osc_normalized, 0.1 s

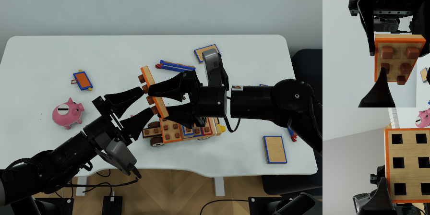R 203 4 416, 13 94 -31, -24 -27 -93, 63. L 209 39 388, 60 -79 6, -25 -27 -93, 62. Camera -3 6 854, 40 -1 -92, 0 -100 1

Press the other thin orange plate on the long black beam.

[0.000, 0.000, 0.000, 0.000, 0.000, 0.000, 0.55, -0.019, 0.023, -0.015, 0.002, 0.012, 0.002, -0.21]
